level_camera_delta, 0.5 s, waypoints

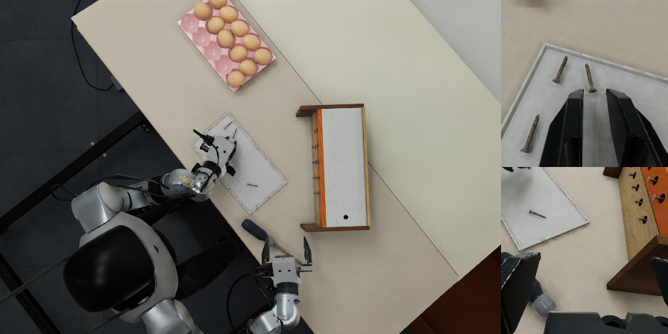R 85 1109 -136, 2 49 87, 99 -16 7, 82. L -51 1194 110, 40 62 68, 86 1 -51, 17. Camera 1221, 0 100 4, 100 0 0

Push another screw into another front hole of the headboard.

R500500500 L505510508500493500499
